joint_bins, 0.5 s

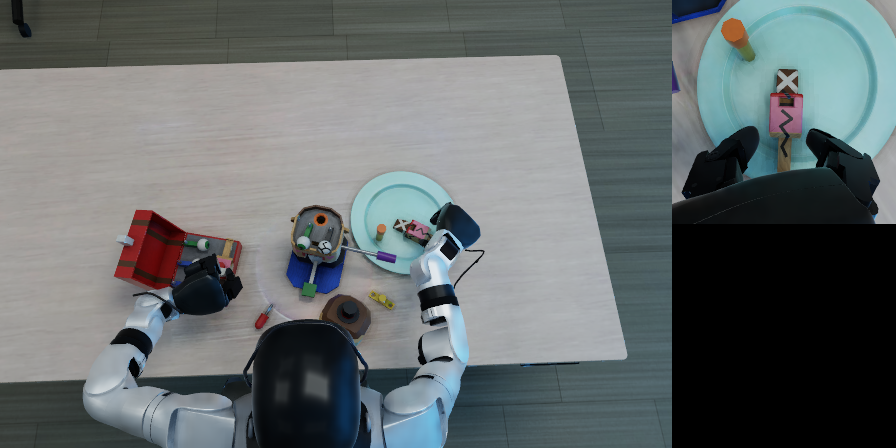R joints -43 -35 16 28 -27 50 5, 372 -240 61, 14 32 -94, 89 -45 -2, 42, tips -10 56 131, -13 106 130, -47 40 57. L joints -31 63 -53 19 91 8 71, 287 195 80, 76 -8 -64, -10 -99 1, 30, tips 3 64 123, 3 102 129, 45 46 56. Camera 28 -32 1064, 34 -1 -94, -1 -100 1

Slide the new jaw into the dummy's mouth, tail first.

183 126 82 80 165 74 123 108 128 128 128 128 128 128 128 128 128 150 137 129 115 132 147 134 109 128 127 128 128 129 128 128 128 128
